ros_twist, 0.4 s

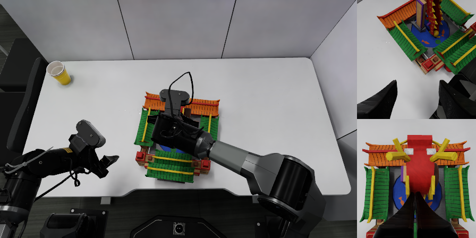R 308 21 195, 52 -5 -86, -12 -99 -2, 0. L 197 213 213, 40 -41 -82, -71 -71 1, 59. Camera 2 -5 852, 42 2 -91, 1 -100 -2

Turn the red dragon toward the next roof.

right_twist: {linear: {x: 0.054, y: 0.000, z: 0.016}, angular: {x: 0.00, y: -0.04, z: 0.05}}
right_gripper: {position: 0.000}
left_twist: {linear: {x: 0.000, y: 0.000, z: 0.000}, angular: {x: 0.00, y: 0.00, z: 0.00}}
left_gripper: {position: 0.059}
